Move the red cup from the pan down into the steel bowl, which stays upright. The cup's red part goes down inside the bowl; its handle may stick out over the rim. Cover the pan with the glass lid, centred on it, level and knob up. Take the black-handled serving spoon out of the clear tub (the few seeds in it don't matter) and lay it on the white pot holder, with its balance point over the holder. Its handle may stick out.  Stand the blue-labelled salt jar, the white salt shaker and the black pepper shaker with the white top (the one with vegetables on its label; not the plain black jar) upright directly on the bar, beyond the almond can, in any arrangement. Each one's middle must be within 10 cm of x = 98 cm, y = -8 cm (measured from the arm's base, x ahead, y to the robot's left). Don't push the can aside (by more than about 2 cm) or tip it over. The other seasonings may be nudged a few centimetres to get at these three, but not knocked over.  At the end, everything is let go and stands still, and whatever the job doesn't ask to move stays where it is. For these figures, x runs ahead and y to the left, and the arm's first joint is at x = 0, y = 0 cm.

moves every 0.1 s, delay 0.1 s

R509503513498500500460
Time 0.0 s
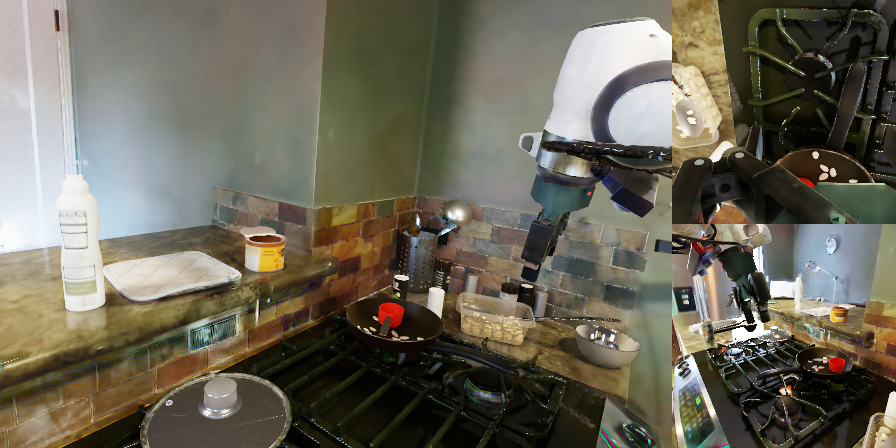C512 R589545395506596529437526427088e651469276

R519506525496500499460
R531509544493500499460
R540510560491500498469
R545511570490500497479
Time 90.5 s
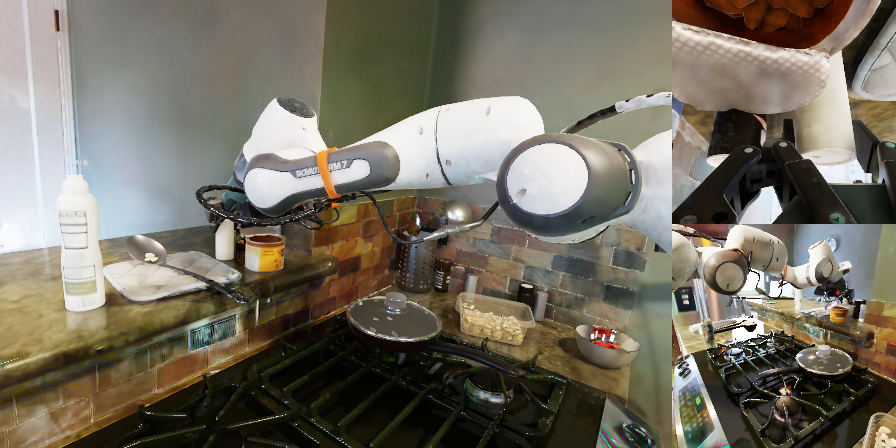C512 R445552459452575546432501427049e571510358

R502502499
R502502499
R502499499
R502498499
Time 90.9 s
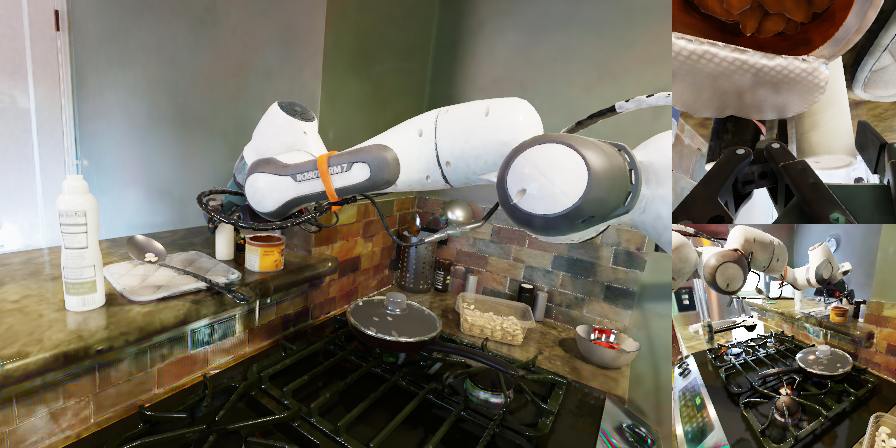C512 R445553459451574546431500427053e571510358

R502498499
hold
hold
hold
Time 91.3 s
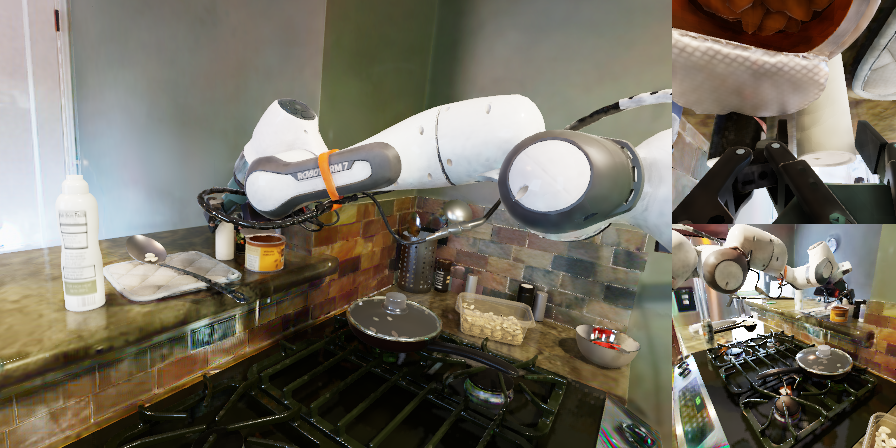C512 R445552458452574546431500427053e571510358

hold
hold
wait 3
R504486497
R508473493
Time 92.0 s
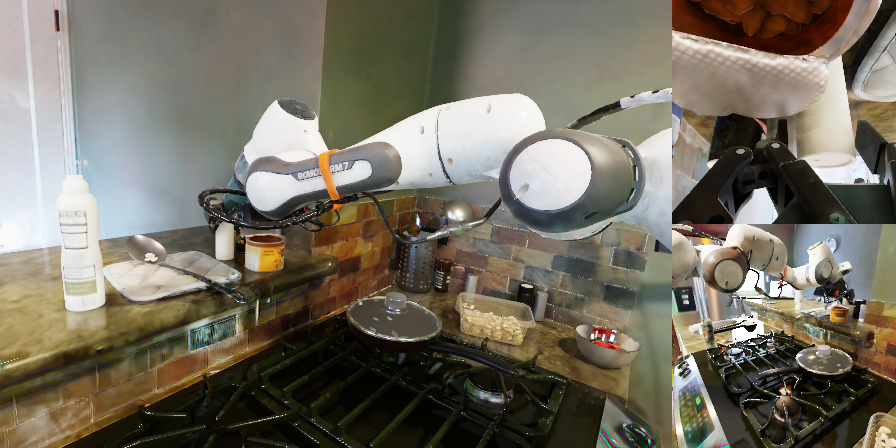C512 R445552458452574546431501427053e572509358

R515457486
R521448479
R528455472
R532466466497499499500
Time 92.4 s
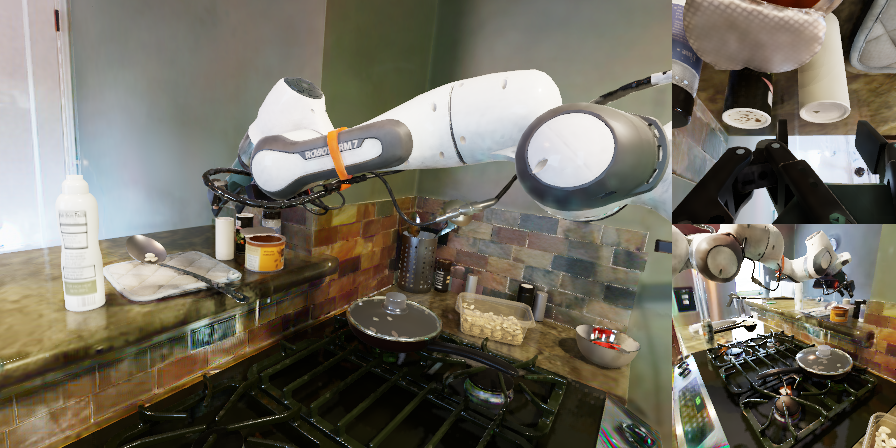C512 R448540457451573548431501428053e575501355

R536479461496499499535
R537486458496498499535
R538490456497498500532
R539491454498498500523
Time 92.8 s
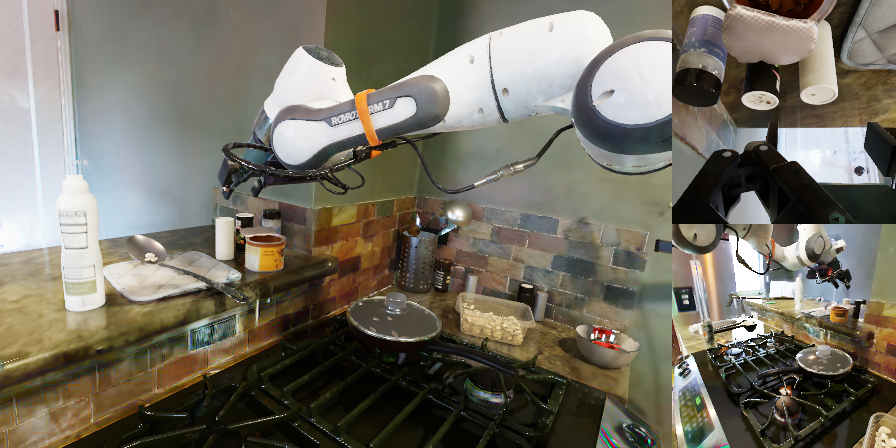C512 R457532449453574548431502428070e583486349

R537492456498499501513
R534493458
R523495468
R513497478
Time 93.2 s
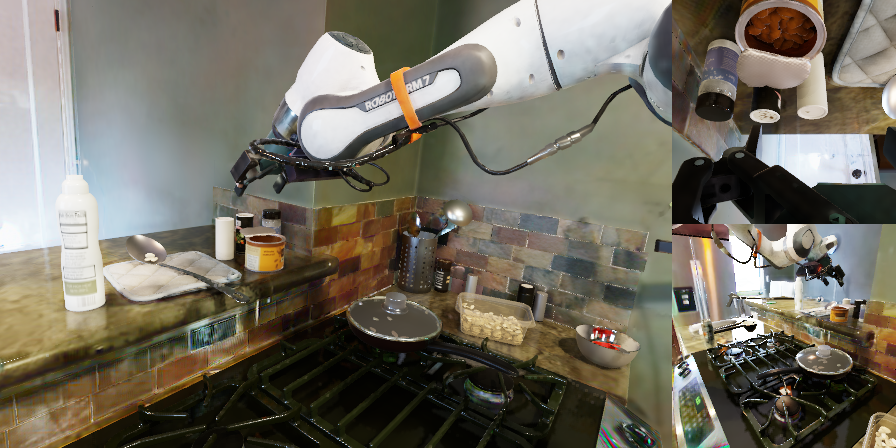C512 R468529440453575547430502428088e592475341

R503498486
R497498491499498503500
R493497494499498503500
R491496495499498503500
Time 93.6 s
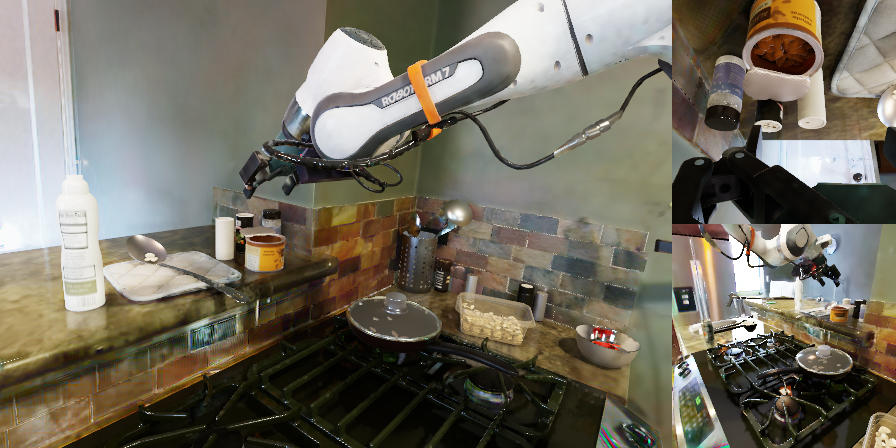C512 R472530436454575547430502428088e596472337

R492496496499498502500
R494496498
R496497500
R498498502
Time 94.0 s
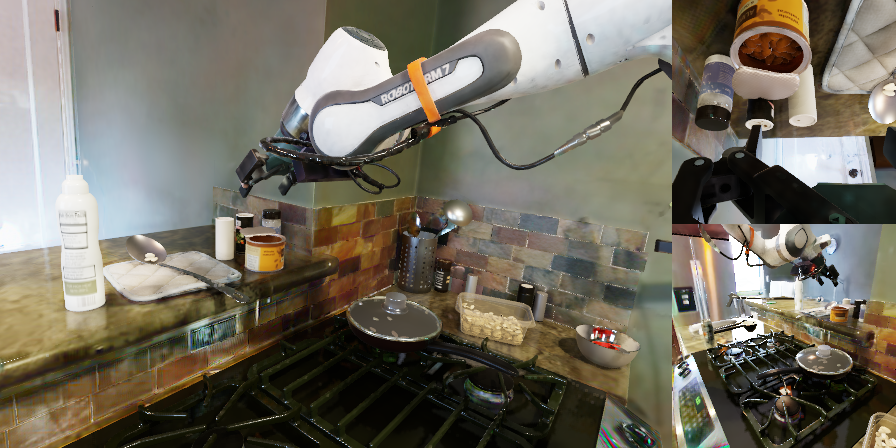C512 R470529435452575546431500428088e596471337

R499498503
R498499503
R498499502
R498500501
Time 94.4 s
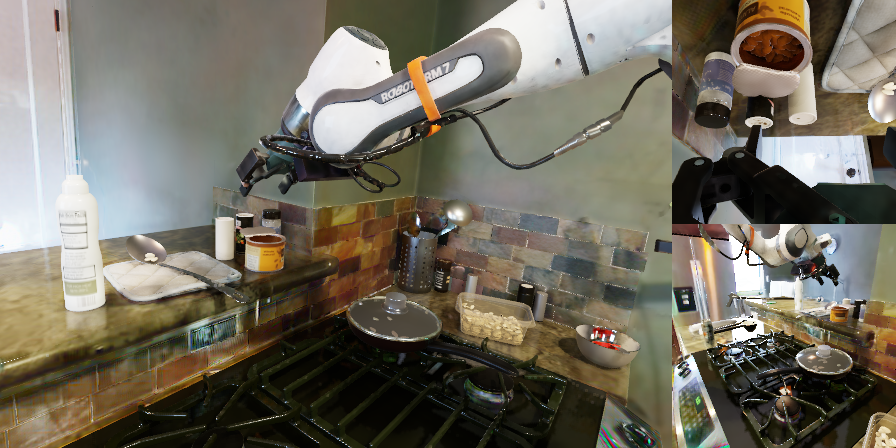C512 R470528435451574546431500427088e596471337

R498501501
R498502501
R498502501
R498502501
R498502501
R499502500
hold
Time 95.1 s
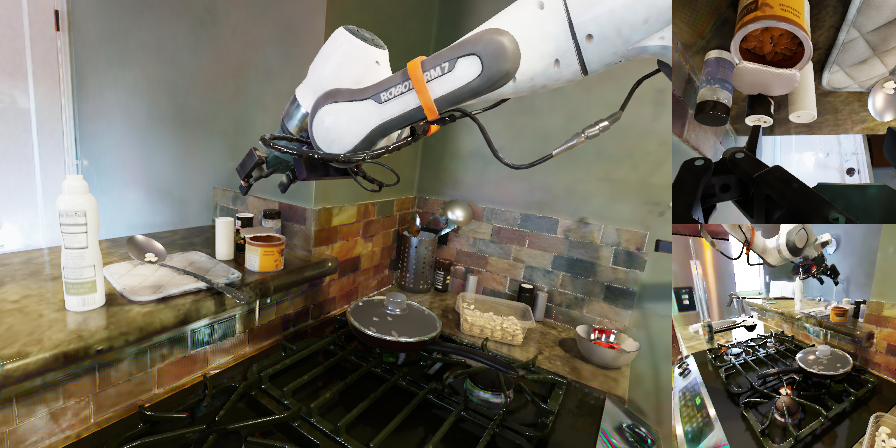C512 R470528435451574546431500427088e596472338

hold
hold
hold
hold
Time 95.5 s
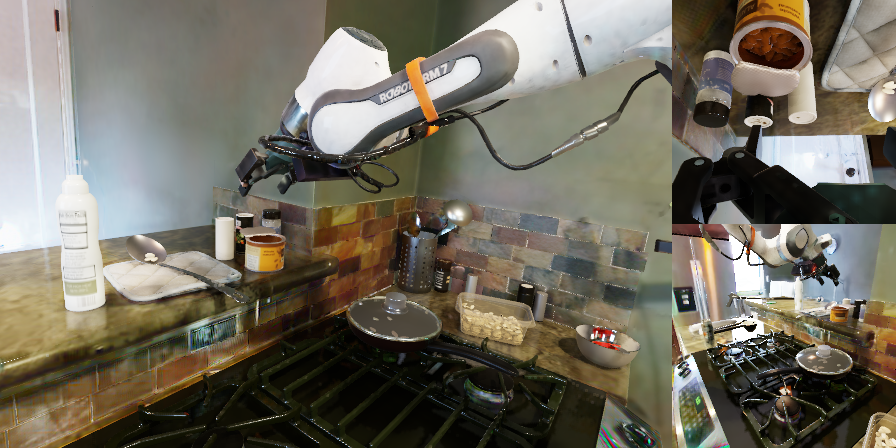C512 R470529435451574546431500427088e596472338

hold
hold
hold
hold
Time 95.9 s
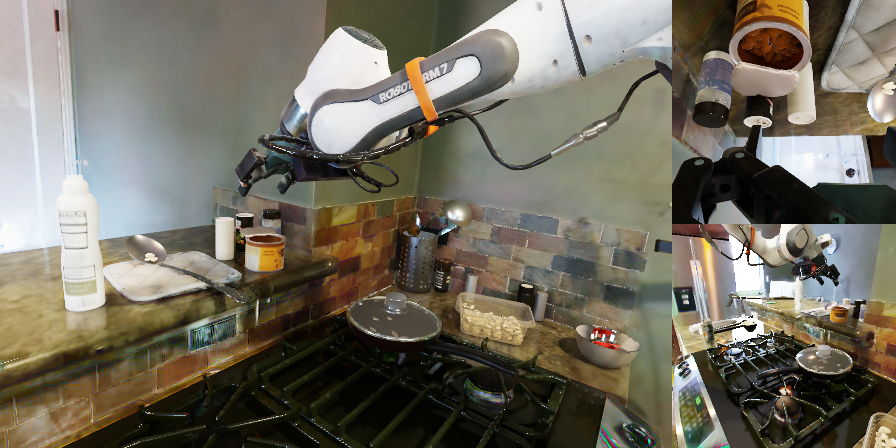C512 R470529435451575546431500427088e596472338

hold
hold
hold
hold
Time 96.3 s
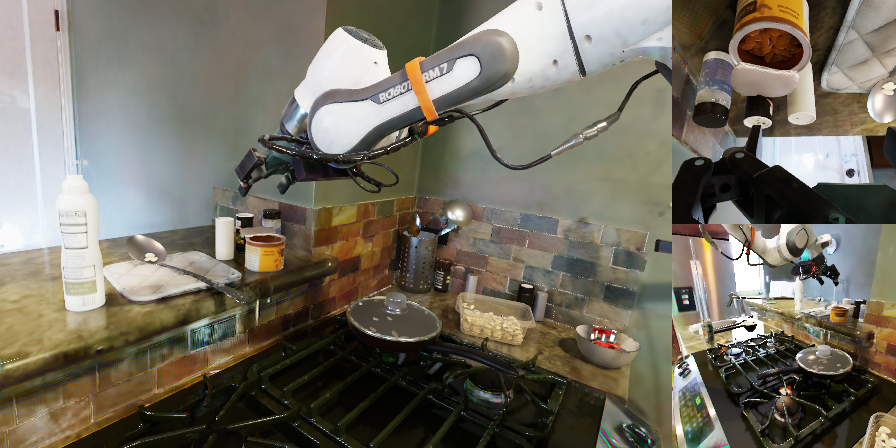C512 R470529435451575546431500427088e596472338

hold
hold
hold
hold
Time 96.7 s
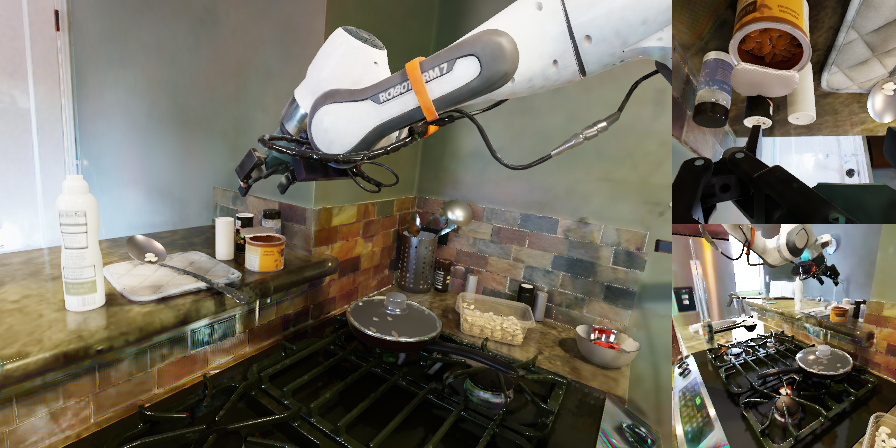C512 R470529435451575546431500427088e596472338

done
